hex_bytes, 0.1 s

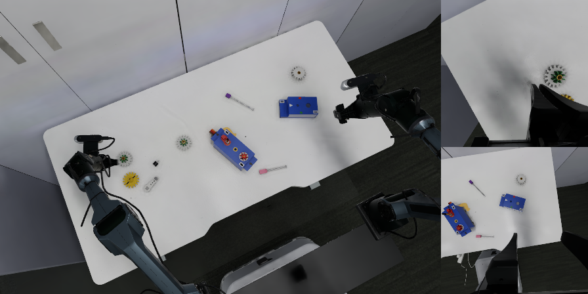R 413 952 382, -8 95 30, 95 -2 32, 84. L -385 1173 266, -2 96 26, 100 1 5, 7. Camera 1229, 2 96 27, 100 -2 0

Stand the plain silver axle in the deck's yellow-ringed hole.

80080080080080080025881A80B79A7FB7FA800FFF
